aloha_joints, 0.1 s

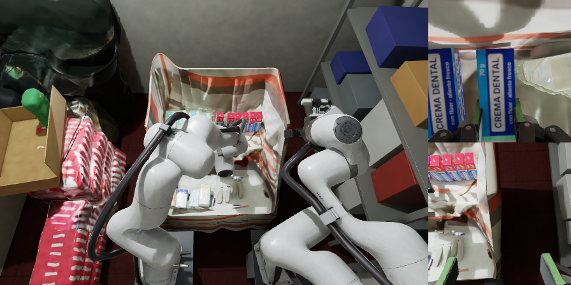R joints 28 -72 -28 -157 -37 115 22, 349 -313 407, 48 -3 -88, -1 -100 2, 90. L joints -29 35 -5 -124 138 122 21, 617 -27 72, 96 3 -29, -2 100 3, 35. Camera -135 39 1240, 48 -3 -88, -3 -100 1
[-0.513, 0.619, -0.084, -2.157, 2.411, 2.127, 0.359, 0.39, 0.491, -1.251, -0.483, -2.746, -0.645, 2.010, 0.378, 1.00]

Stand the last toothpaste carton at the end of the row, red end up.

[-0.510, 0.622, -0.083, -2.166, 2.449, 2.117, 0.318, 0.00, 0.491, -1.251, -0.483, -2.746, -0.645, 2.010, 0.378, 1.00]
